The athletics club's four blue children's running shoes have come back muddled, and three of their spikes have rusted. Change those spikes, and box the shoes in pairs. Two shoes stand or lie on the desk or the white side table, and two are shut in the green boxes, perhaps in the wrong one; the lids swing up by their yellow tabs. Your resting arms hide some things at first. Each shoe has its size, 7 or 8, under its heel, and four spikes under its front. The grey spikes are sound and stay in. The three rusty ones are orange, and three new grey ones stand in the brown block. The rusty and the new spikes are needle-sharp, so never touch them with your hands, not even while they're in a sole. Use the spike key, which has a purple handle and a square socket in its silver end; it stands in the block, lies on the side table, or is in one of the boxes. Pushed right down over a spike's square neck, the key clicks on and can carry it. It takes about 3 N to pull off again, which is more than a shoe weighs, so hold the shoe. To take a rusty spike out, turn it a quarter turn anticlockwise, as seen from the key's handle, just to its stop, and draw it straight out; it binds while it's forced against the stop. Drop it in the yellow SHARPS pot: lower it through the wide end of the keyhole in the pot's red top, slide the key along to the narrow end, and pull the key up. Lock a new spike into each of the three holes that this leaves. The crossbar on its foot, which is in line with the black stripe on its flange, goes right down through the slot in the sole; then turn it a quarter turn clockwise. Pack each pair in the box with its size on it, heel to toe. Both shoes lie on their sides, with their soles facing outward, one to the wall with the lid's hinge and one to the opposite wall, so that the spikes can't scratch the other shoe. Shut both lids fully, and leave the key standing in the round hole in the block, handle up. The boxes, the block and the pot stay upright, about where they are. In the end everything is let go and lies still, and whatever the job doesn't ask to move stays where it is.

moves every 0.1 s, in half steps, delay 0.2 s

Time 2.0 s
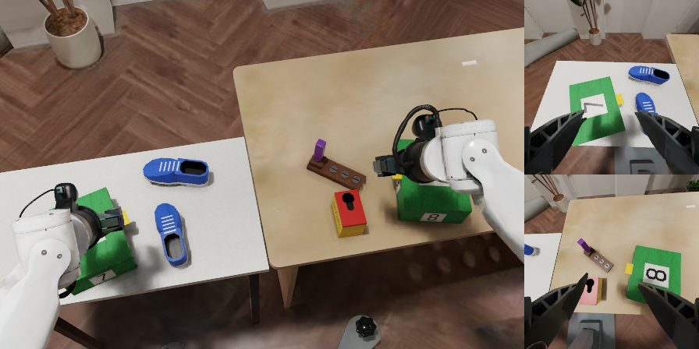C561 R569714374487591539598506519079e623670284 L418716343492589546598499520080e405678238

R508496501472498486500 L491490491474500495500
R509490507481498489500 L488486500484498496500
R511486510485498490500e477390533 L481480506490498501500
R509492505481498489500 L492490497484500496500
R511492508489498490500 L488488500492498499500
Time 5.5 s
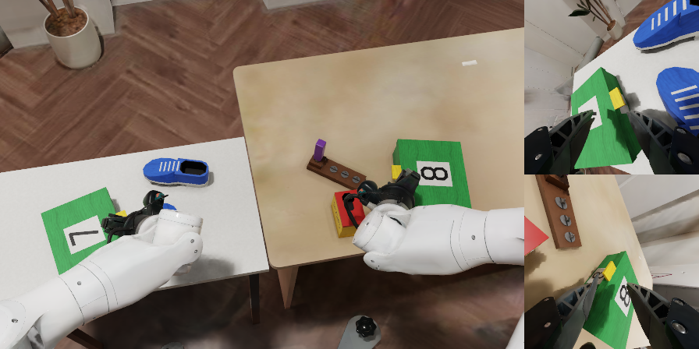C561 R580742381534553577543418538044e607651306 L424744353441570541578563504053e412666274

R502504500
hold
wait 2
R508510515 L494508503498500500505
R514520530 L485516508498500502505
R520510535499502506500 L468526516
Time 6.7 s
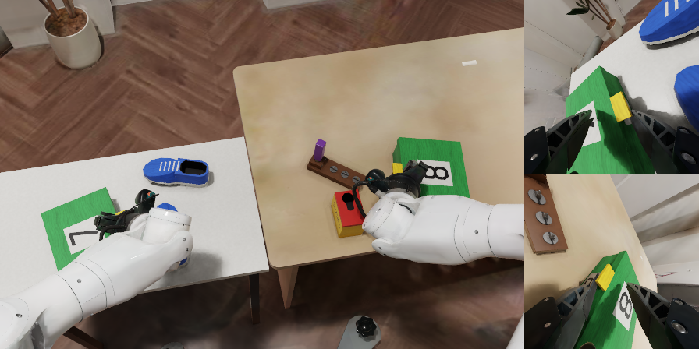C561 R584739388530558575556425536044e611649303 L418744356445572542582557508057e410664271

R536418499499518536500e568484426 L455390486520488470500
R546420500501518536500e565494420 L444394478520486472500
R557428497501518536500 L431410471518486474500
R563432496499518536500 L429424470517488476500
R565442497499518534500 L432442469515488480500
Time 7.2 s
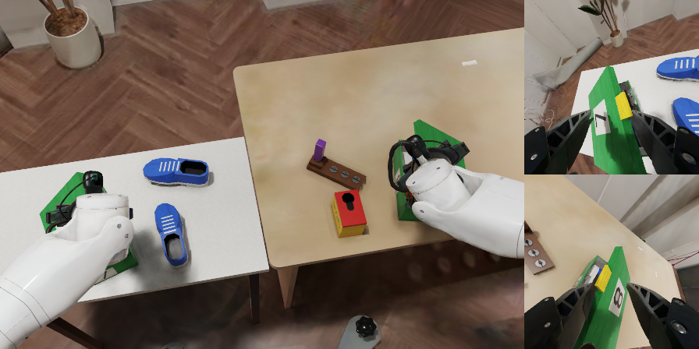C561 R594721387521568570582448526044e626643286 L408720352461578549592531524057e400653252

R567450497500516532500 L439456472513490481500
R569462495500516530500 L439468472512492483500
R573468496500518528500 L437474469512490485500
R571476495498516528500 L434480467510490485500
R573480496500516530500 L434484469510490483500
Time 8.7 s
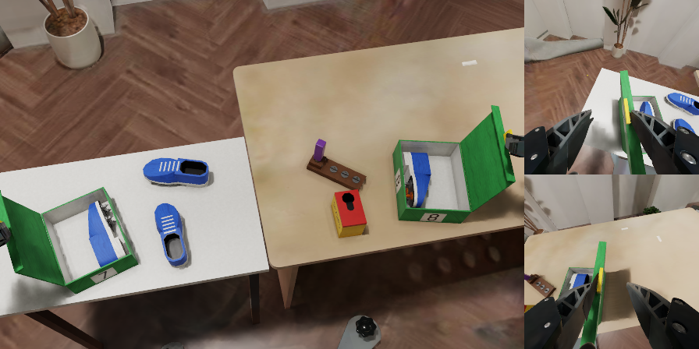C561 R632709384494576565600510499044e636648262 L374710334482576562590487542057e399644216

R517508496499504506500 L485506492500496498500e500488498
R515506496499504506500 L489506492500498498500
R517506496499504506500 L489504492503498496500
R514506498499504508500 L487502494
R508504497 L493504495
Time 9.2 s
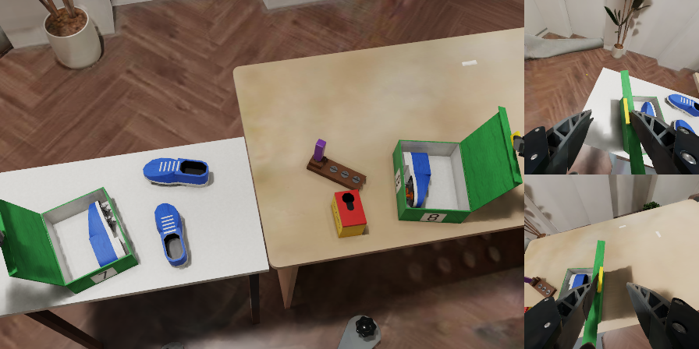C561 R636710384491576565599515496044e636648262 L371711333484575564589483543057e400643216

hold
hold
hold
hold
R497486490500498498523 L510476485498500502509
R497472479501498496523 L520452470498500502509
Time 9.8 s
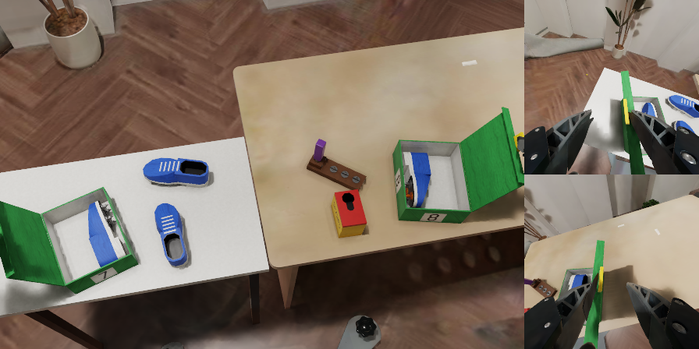C561 R638711383490576565598517494044e637648261 L370711332484575564589483543057e400643214

R499464478503500496513 L522436471499502504505
R479454479498500500500 L536458489498502502500
R462446479494500499500 L553478511498502498500
R467456492 L545490514
R460470501496502501500 L548494518498504498500
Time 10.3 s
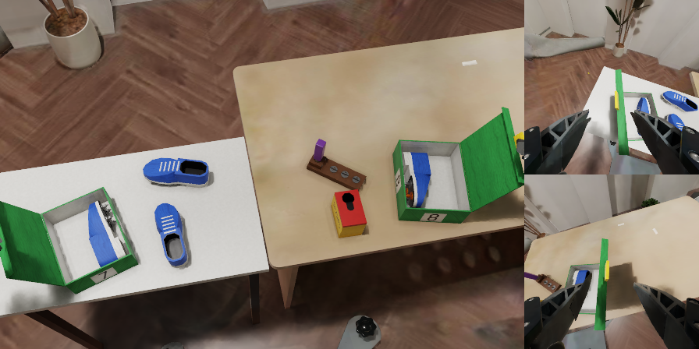C561 R634702377492578562599515494066e637649258 L378703327483578561589485544065e402641210

R445478505489504505500 L557496524494502497500
R427480515490500503500 L572494532495504495500
R429492515488502502500 L572494532497504496500
R440520512490502503500 L568500531497504496500
R448542509490502501500 L570506532495504495500
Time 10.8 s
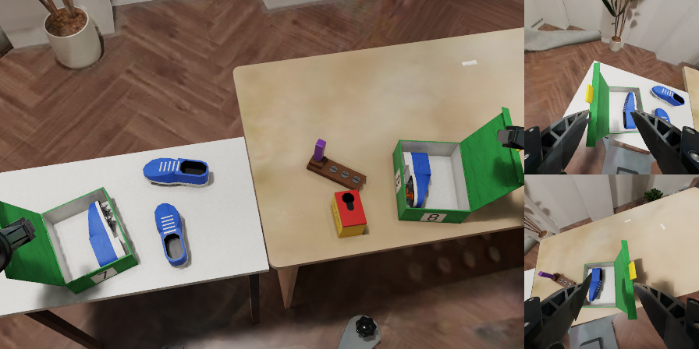C561 R620698378491583555598518489066e636647262 L393703332487581557589484544065e400643216

R461562503490502501500 L566516531495504495500
R465564503492500501500 L563524531495504495500
R472568500492500501500 L549542525493504493500
R473568503494502501500 L542556522491504493500
R473568503494502501500 L524566517491502495500
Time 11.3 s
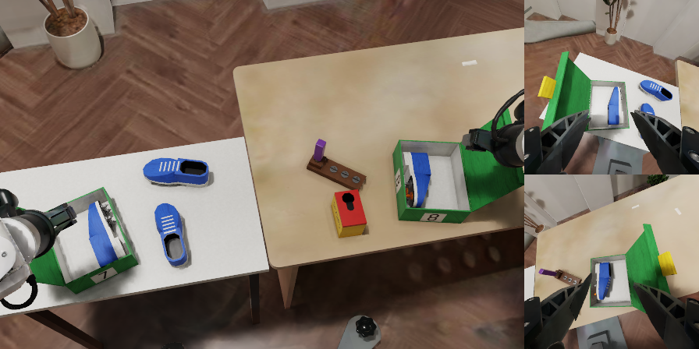C561 R609711380490586550597519487066e634644271 L408708339492584553589482542065e397646227

R472570500492500501500e490514529 L516570514493502495500
R474568501494500501500e488516531 L507574511493502495500
R473570503494502501500 L503574508491502495500
R486542500 L501544504494500497500
R486536500496500501500 L499536504496500497500
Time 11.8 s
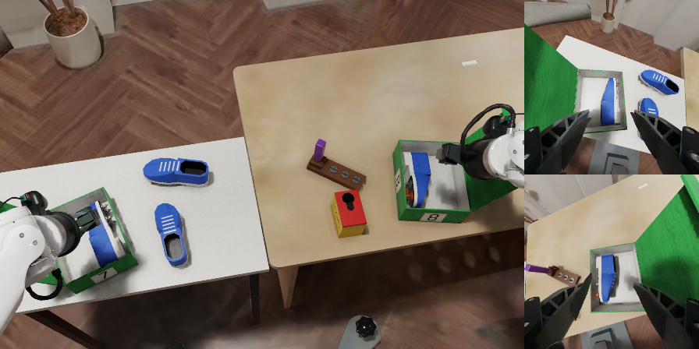C561 R603728381490588546597520484066e631646277 L411725343497588547589481542065e397650236

R485538504 L499540508
R484542500496502499500 L499546504494500497500
R490526499 L502528502e503520510
R494518501 L501522504e503518506
R496516501498500500500 L502526502498500498500
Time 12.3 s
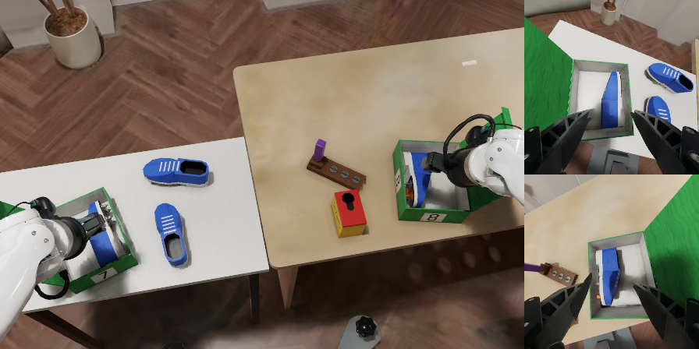C561 R599736382490589544597520483066e629647282 L411734344498589545588480543065e397652240

R494516501 L502524500
R496512501 L500518502498502498500
R496512499 L502516502
R496510499498500502500 L502516502
R496510501 L502516502
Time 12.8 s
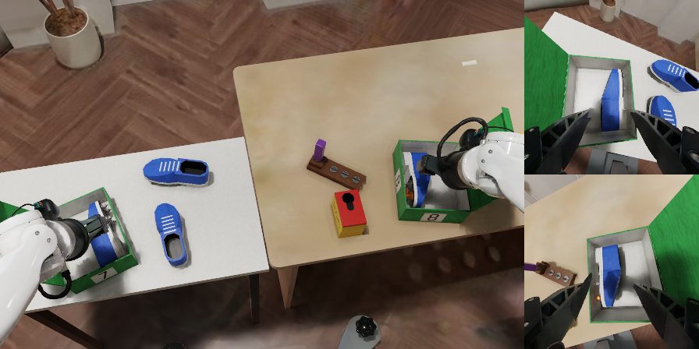C561 R598739382490590543597520483066e628647284 L411739344500590544588480542065e398655241

R498510502 L500514502498500500500
R498506500 L500508502
L502504502
hold
hold
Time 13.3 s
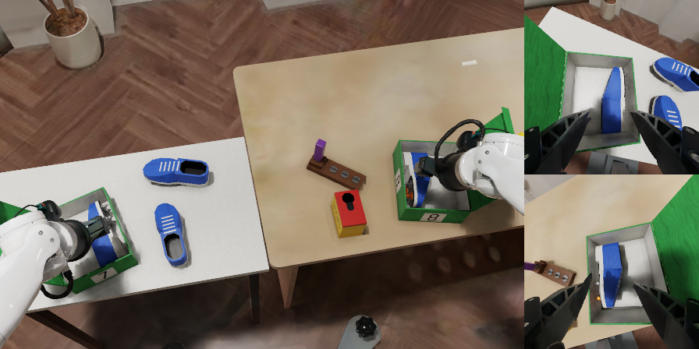C561 R597741382489590542596520483066e627648286 L411741345500590543588480542065e398656242

hold
R499508506 L505504495508498503500
R497518510 L507506491517494508500
R496532514 L507526491519494509500
R496540518 L508538499517496508500
R498530512 L504530497507498505500
R499522506 L507524505
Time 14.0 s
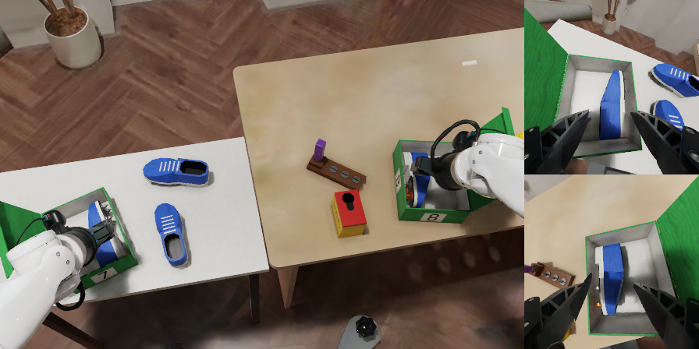C561 R596746385489590542596521482066e625649289 L411745345492583555588480544065e398656240

R499520508 L500522516
R499520508 L500522516
R499518506 L500518512
R501514504 L500514512
R499510504 L499514510
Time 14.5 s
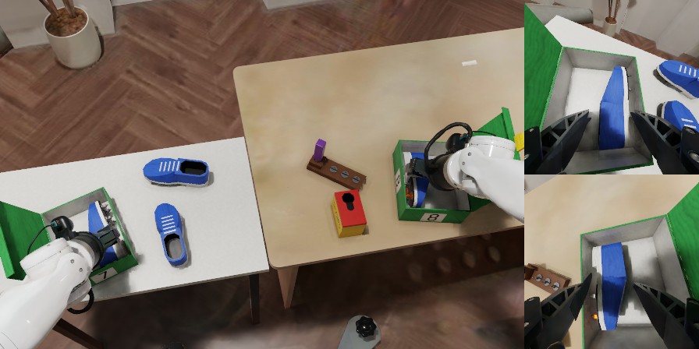C561 R595751387489590542596520482066e622651293 L411750348492583555588480543065e398659242

R499510504 L499512510
R499510504 L501512510
R502510502 L501512510
R502506502 L501506506
hold
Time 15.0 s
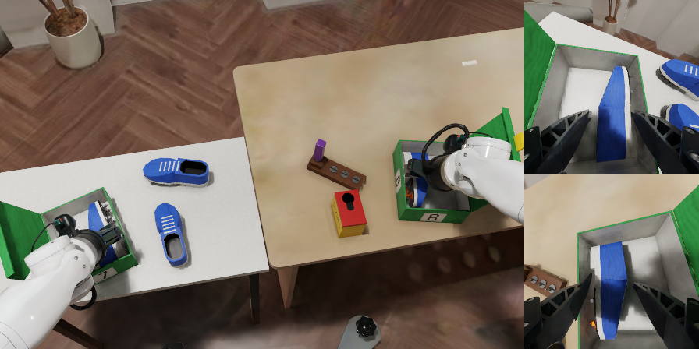C561 R595753388489590542596520482066e621652294 L411753350492583555588480543065e399661245

hold
hold
R500500500500500500460 L500500502502500500460
R500500500500500500460 L500500502502500500460
R500500500500500500460 L500502498500500500460
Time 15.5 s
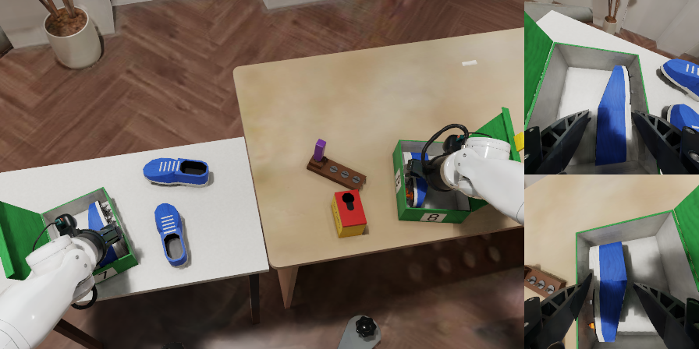C561 R595753388489590542596520483053e620652294 L411753350492582556588479543053e399661245

R500500500500500500460 L500500498500500500460
R500500500500500500460 L500500498500500500460
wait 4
L500474500
L500448500
L497410508
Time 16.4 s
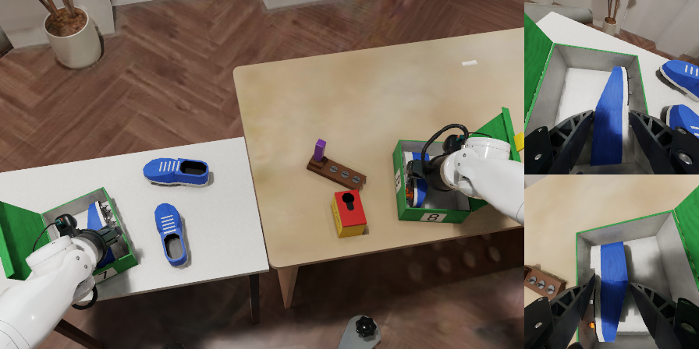C561 R595753388489590542596520483053e620652294 L411753349492583555588480543053e399660244

L496386514
L510390517
L526404520
L550444519504506501490
L564472521504508501490
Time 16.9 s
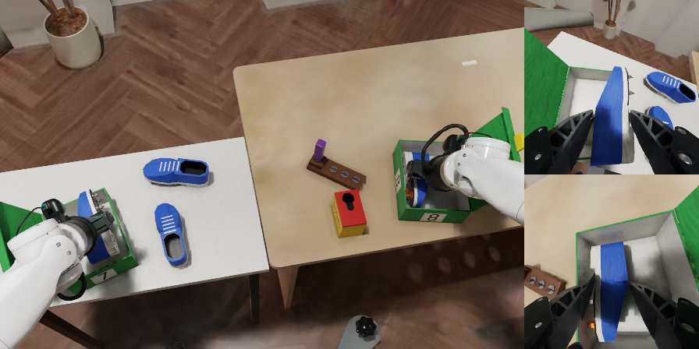C561 R595753388489590542596520483053e620652294 L414732349492584554588480544053e398655241

L574490518502508498490
L576490520502508498490
L574492520502506500490
L576492520502506500490e511532536
L578492518502508498490e514534534
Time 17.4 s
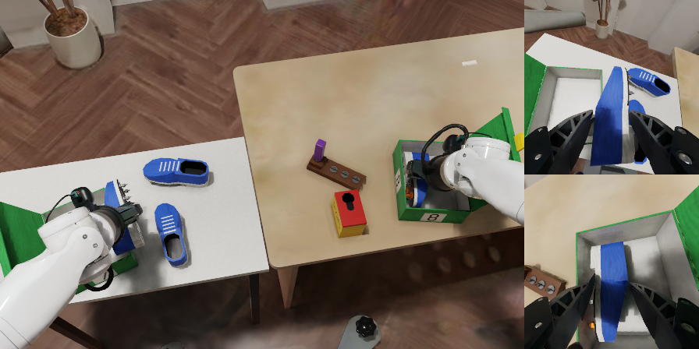C561 R595753388489590542596520483053e620652294 L430730352494583555590481539053e399658247

L579494517502508498490
L575494516502508498490
L574492518502508498490
L572494518502506500490
L576498518502506500490
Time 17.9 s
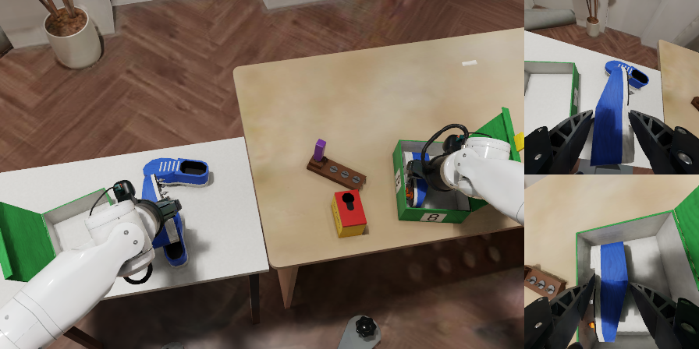C561 R595753388489590542596520483053e620652294 L448730355498583555592481533053e403665257

L577504516502508498490
L572510518502508498490
L566518517
L567526515502506500490e536540533
L563534512500506500490e536542529
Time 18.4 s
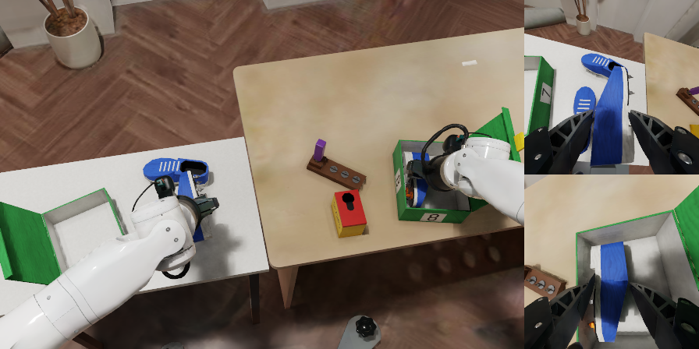C561 R595753388489590542596520483053e620652294 L466733359500583556594480529053e409671266

L559538510500504498490
L537520509
L532518504500504498490
L531518510
L533522508
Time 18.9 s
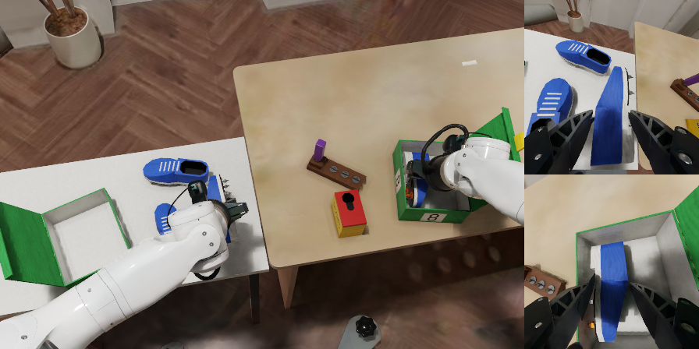C561 R595753388489590542596520483053e620652294 L477741360503583556595480525053e417678273

L525514507500502500490
L519510507
L517508508
L517506506
L515506506502502500490
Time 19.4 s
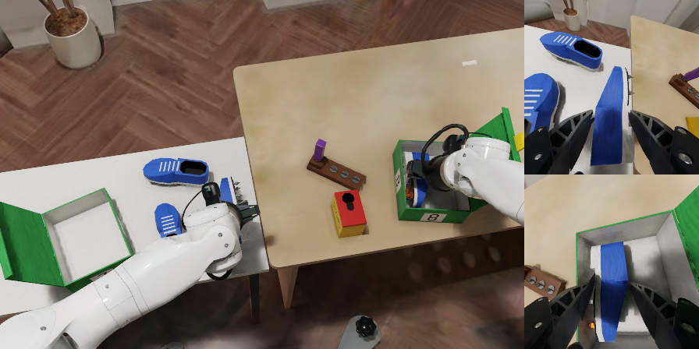C561 R595753388489590542596520483053e620652294 L483746361503583555595481524053e420681275

L513504506
L513506506
L513504508
L509502505
L505498505
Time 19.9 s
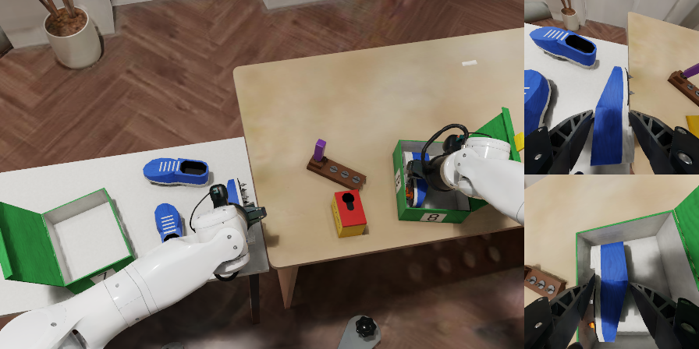C561 R595753388489590542596520483053e620652294 L486748361503583555596481523053e423682276

L501496506
L501494506
L501494504
L501494504
L501496504
L501496504
L500496502
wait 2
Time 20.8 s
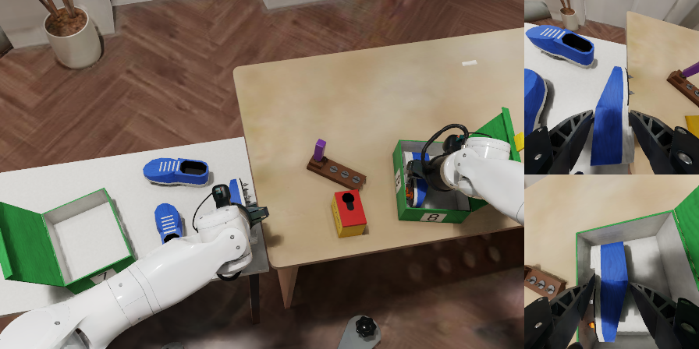C561 R595753388489590542596520483053e620652294 L487748362503583556596481523053e423683277

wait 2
L500510500
L500518500
L501524496500502502490
L501518494
L501516496
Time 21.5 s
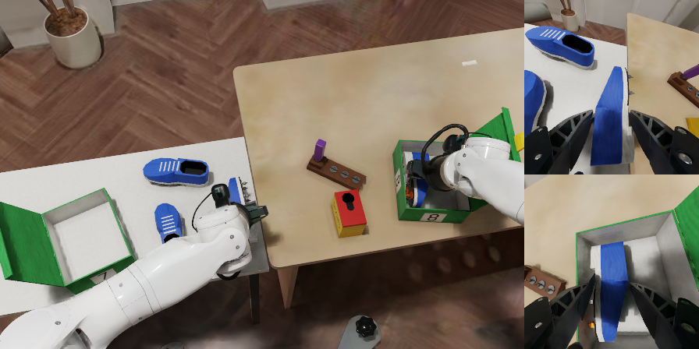C561 R595753388489590542596520483053e620652294 L487750363503582557596481522053e423683277

L501518496
L503522494500500502490
L503522494
L503516494
L501510496
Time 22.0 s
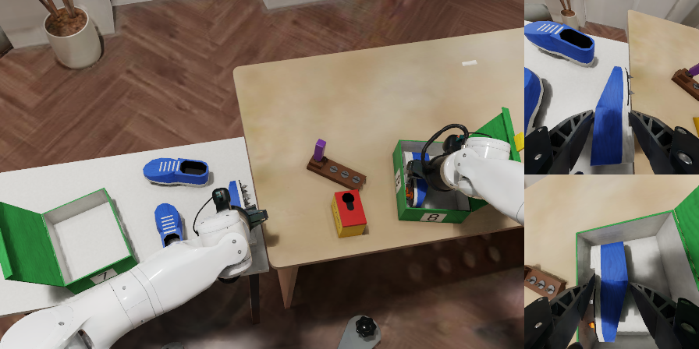C561 R595753388489590542596520483053e620652294 L487753362503582557596482522053e424684276

L503506496
L503506496
L503506496
L503504496
L502504498
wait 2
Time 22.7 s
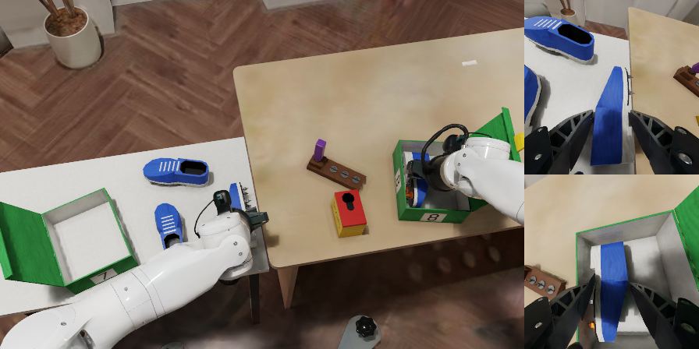C561 R595753388489590542596520483053e621652294 L487754362503582557596482522053e424685276

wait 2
R500488500 L500500500500500502516
R502478500 L500500500500500502516
R502450502 L500500500500500500514
R499428504
R497428508
R495418505 L498478486
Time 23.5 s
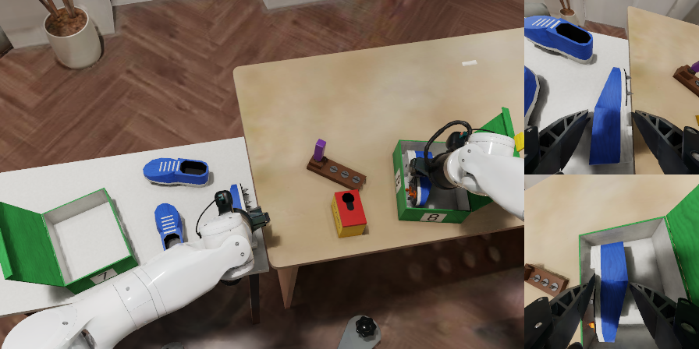C561 R596746387490591541597519482053e622649292 L487754362503582557596482522068e424685276

R496404503 L496458469
R470418498502498512490 L500448472511502508500
R447448487499496522490 L497452473518506517500
R439476476497496524490e510510483 L505476478519510521500
R438482480499496524490e510514485 L503490490525510526500
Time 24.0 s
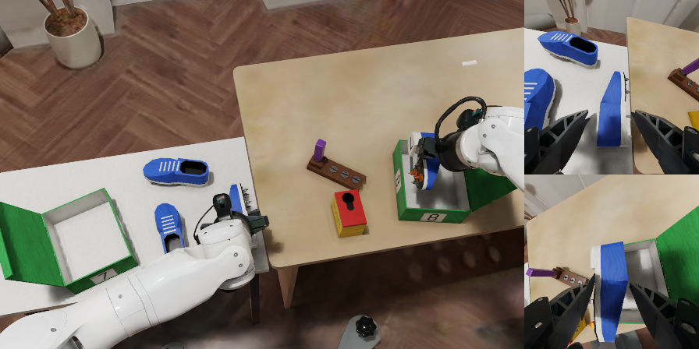C561 R591729385482590540595526483053e626645287 L486745356498578562597487520068e422683275

R437490473497496526490 L503500492525512527500
R439492474495496526490 L508504489523514525500
R439490476497494524490 L504500488523512525500
R439488476497494524490 L506500487523512527500
R437490473497496526490 L506500489521514527500e510522489
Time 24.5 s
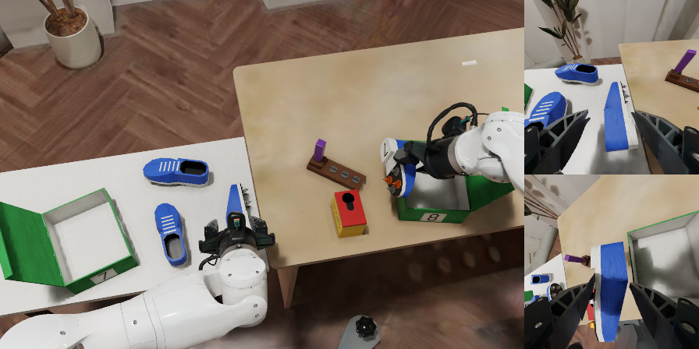C561 R575726380462585536588546486053e628647284 L485742356488559580599508509068e423685274

R439490474497496526490 L504500488521514527500e506524483
R439490474497496524490 L500502486521514527500
R439488476497494524490 L502502484521516527500
R437488475497494526490 L500496488521516527500
R439490476497496526490 L498496488518516529500e495514477
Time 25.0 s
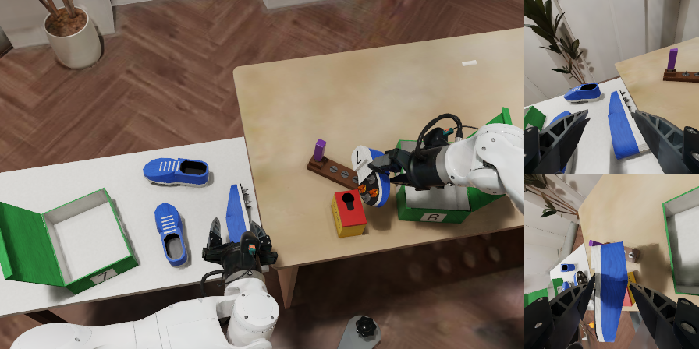C561 R559724373442575532576564487053e628649284 L486739354487536592595531501068e424689272

R435490473495496526490 L496494487518516529500e490514470
R435490473495494524490 L494498483519516527500
R435488475497494524490e497522504 L496494483518518529500
R437488475497494526490e496526501 L496492485516520528500
R435490473496496528490 L496486487518520529500e477494473
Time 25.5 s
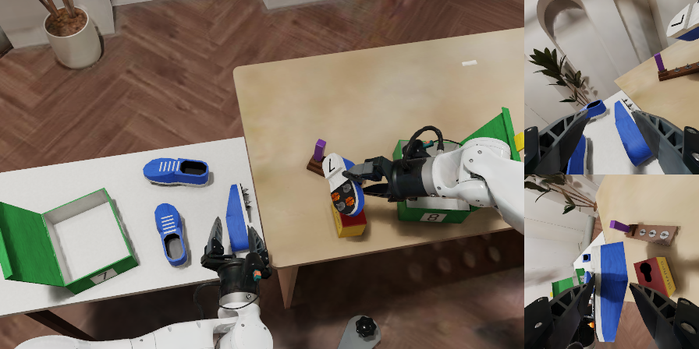C561 R543722367426562526561578488053e628651284 L486736351496515599584555495068e422689268

R435492471495496526490 L494486487518520529500e476496469
R435490471495494524490 L490492483514518528500
R435488473497494524490 L492488483514520528500
R435488473497494526490 L494482485516522528500
R437490471495494526490 L492480485516522528500
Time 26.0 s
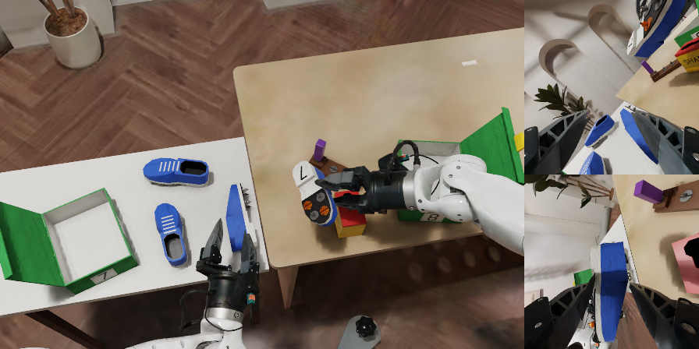C561 R528720360413545521543589487053e626656287 L486731348514499599566575491068e416686263

R439492474495496526490 L492480483516522528500e471470478
R439492476497496526490 L492478483514522528500e469468476
R437490473497494524490 L490478483515522526500
R443490476495494522490 L492474483515522524500
R463492487498498516490e487528506 L493484491508512517500
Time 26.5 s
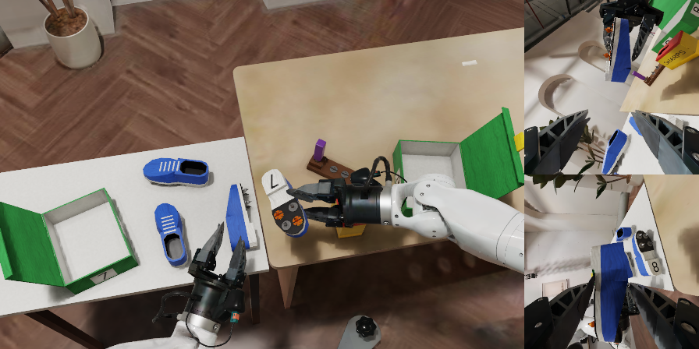C561 R512718353404524515522596485053e622662291 L486725343537491592543590491068e409678260

R469494490498498512490e490528503 L493486493506510513500
R469492490498498514490 L499484490506514513500
R467490488498498514490 L495488491506510513500
R475494491499498510490 L497488494507508511500
R483494494499498508490 L499494494503506506500
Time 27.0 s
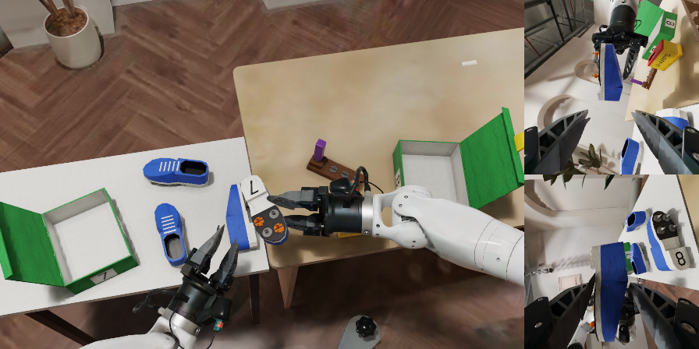C561 R503717349402513513511598483053e618668293 L485721340549490586529595494068e405671257

R486494496499500506490 L497492496503506506500
R486494496499500506490 L499490492503508508500
R484490496499498508490 L497490494505508509500
R482492496499498508490 L497490494505508509500
R484494496499500506490 L497492494505508511500
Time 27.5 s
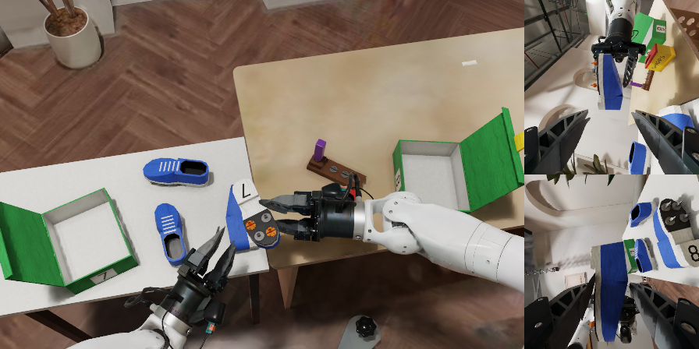C561 R499716348401508512506598482053e616670294 L485719338556491582522597496068e403667255

R488494496 L497492496503506506500
R494492499 L498496500
R496492499
R498492500
R498492500
